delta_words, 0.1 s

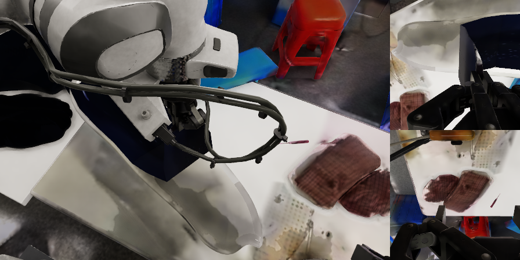R 324 540 66, 20 88 42, -90 -1 44, 89. L -29 474 302, 0 100 3, -63 -2 78, 9. Camera 932, 0 86 52, 100 0 0

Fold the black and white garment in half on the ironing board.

L left 42 up 63 away 51 tipnear 1 cw 2 close 9
